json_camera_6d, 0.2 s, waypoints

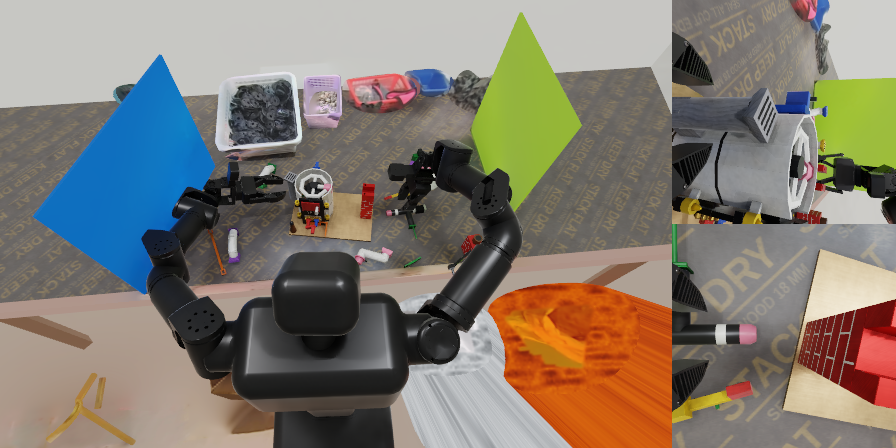R 238 -73 1316, -26 52 81, -14 -85 50, 39. L -188 -127 1315, 94 -10 33, 26 83 -49, 50. Camera 1178, -1 -49 -87
{"right": {"position": [0.238, -0.073, 1.316], "rotation": [-0.956, -0.015, -0.293, -0.140, -0.854, 0.501], "gripper": 0.039}, "left": {"position": [-0.188, -0.127, 1.315], "rotation": [0.232, -0.544, -0.806, 0.260, 0.833, -0.488], "gripper": 0.050}}

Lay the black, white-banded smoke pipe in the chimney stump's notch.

{"right": {"position": [0.240, -0.071, 1.317], "rotation": [-0.957, -0.012, -0.289, -0.142, -0.851, 0.506], "gripper": 0.040}, "left": {"position": [-0.188, -0.127, 1.315], "rotation": [0.232, -0.544, -0.806, 0.260, 0.834, -0.487], "gripper": 0.050}}
